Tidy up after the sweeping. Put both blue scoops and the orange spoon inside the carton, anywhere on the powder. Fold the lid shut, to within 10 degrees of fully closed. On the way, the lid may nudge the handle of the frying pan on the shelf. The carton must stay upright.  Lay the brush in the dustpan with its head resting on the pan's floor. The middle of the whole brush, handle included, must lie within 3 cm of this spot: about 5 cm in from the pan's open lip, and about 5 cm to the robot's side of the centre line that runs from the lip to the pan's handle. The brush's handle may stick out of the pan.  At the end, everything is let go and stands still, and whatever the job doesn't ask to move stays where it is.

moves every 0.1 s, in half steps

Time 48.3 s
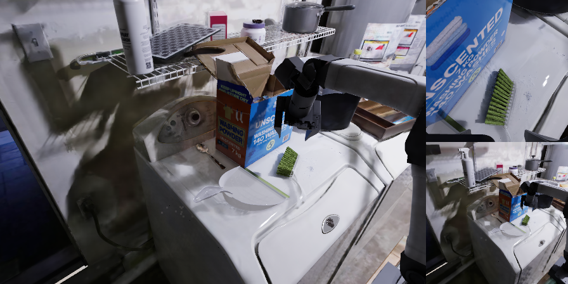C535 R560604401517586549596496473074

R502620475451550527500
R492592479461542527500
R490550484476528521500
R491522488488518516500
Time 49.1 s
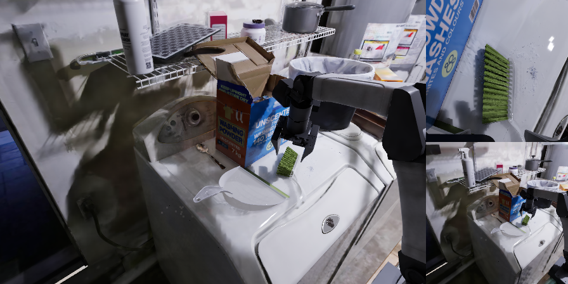C535 R560618399515595528589499454074

R501502498497506503500
R501502498
hold
hold
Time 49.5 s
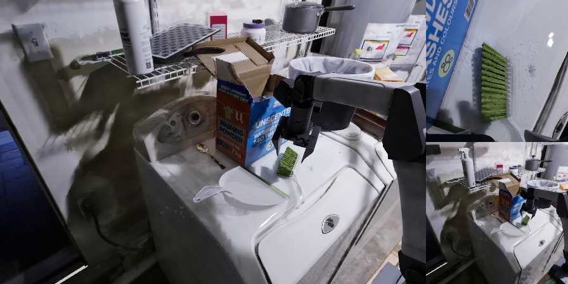C535 R560618398514595526588500452074

hold
hold
R503522505498500501500
R505542511495500503500
R508562514493500504500
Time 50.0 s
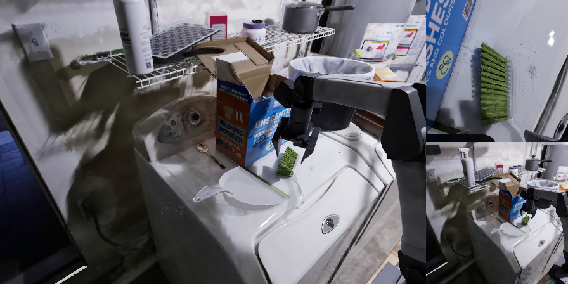C535 R560620399514596525587500451074

R507580513491500504500
R504582509493498504500
R500574508495496503500
R496556509499494504500
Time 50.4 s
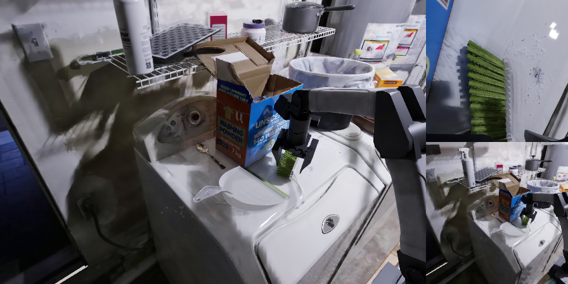C535 R562631400513597519586498449074

R497542511503494503500
R498528507502494501500
R499518504
R501514502
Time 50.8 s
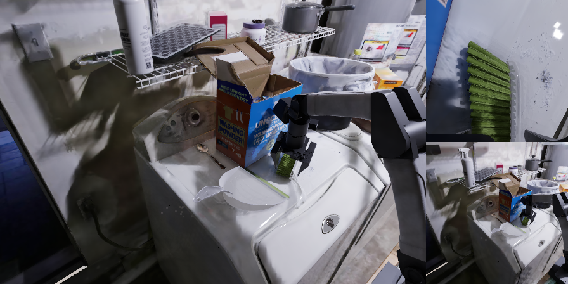C535 R562634401512597520586500449074

R500512500
R502510499500494500460
R501510498500494500460
R503510497499496498460
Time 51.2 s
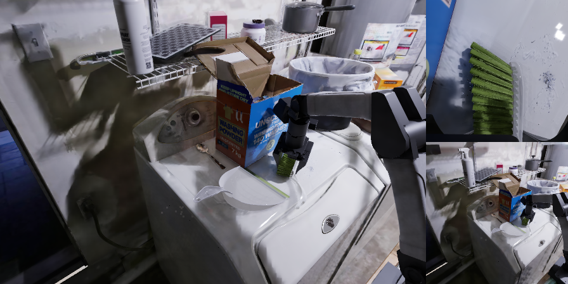C535 R561634401511597521587501451056

R503510495499498498460
R503510495499498498460
R503510497499500498460
R503510495
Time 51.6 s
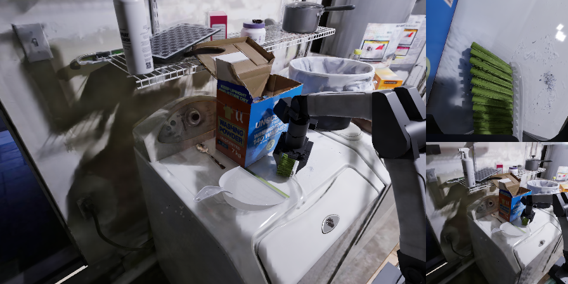C535 R561634401511597521587501451055

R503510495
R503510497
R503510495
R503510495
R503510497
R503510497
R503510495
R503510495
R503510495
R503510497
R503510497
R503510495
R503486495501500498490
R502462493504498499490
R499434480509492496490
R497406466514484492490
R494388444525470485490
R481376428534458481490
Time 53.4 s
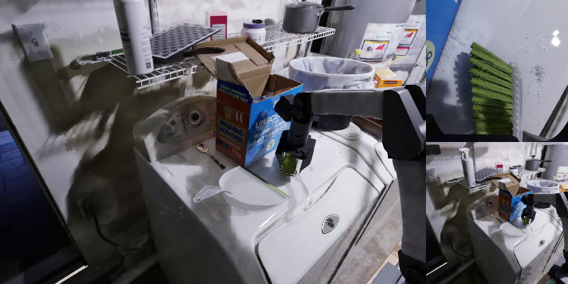C535 R562628395513596525591499459055

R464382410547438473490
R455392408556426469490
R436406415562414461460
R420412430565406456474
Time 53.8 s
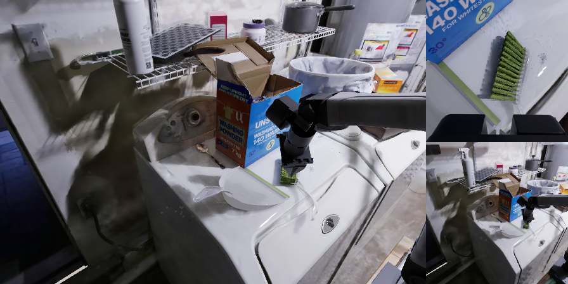C535 R553617376510586550599488500002

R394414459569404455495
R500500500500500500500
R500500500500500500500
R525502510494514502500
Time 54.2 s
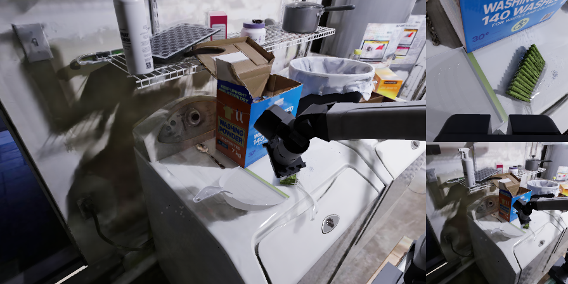C535 R548616373507580559596479517000

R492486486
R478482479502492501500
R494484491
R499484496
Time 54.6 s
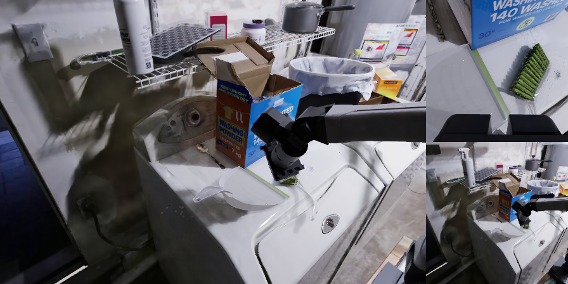C535 R545616371505580559595478521000

R501484498
R511484510493508506514
R518486520487516512508
R527488540470532520540
R534496557456544528538
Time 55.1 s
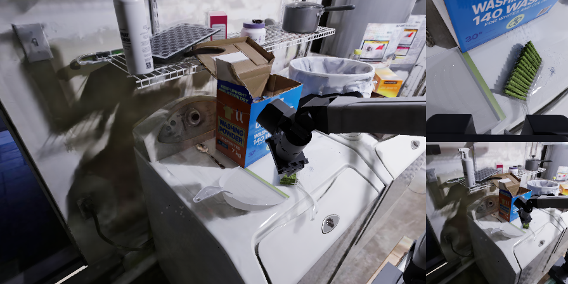C535 R549614376507585553598484512028

R534506557446550531540
R534514545442550530535
R525512523443544527517
R516510512449538526509
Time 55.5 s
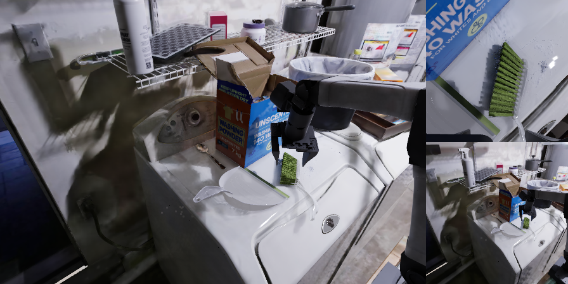C535 R557616388507595529599496487075

R509504502458530521500
R505502497465526517500
R497498490476516512500
R493498489484510508500
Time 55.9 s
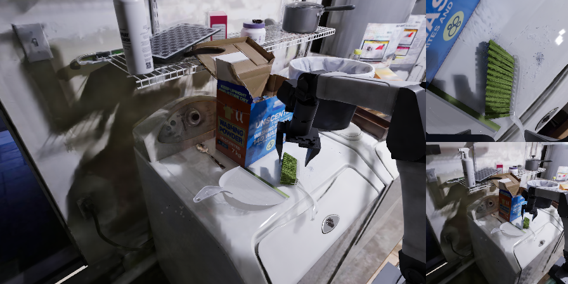C535 R560617389504599514597500475074

R491498490491506504500
R491498496495504505500
R490498501497502505500
R490498503
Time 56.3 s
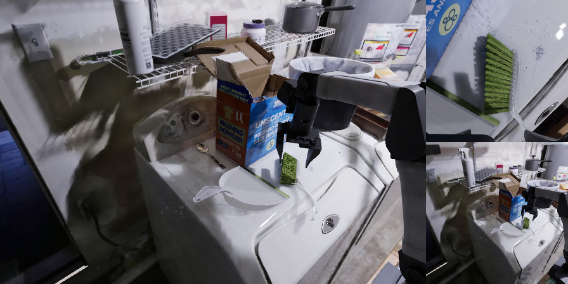C535 R559616388503599511597500474074

R491500504
R495500503
hold
hold
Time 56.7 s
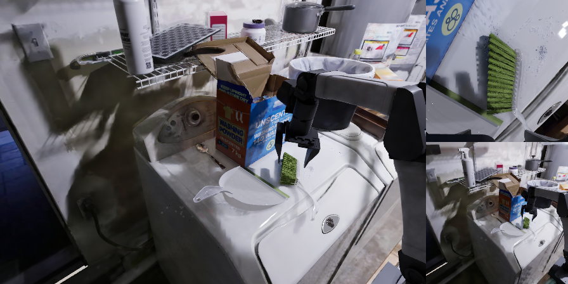C535 R558616388502599510597501474074

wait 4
R501520502498500501500
R499542502
R499564502496502501500
R500582500494502500500
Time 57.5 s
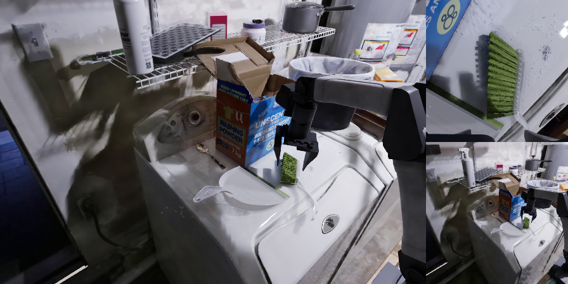C535 R558621388502600509596501474074

R499582504
R498574509
R499556511
R499542511
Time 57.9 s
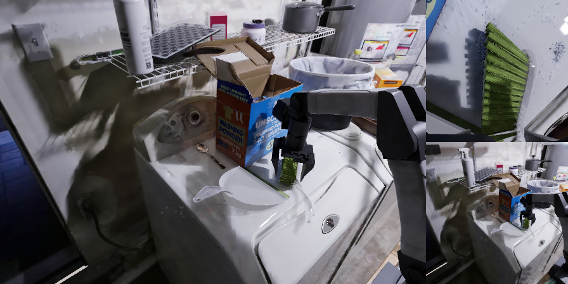C535 R558631388503600506596499473074

R497530511
R498522507
R501516502
R502514499
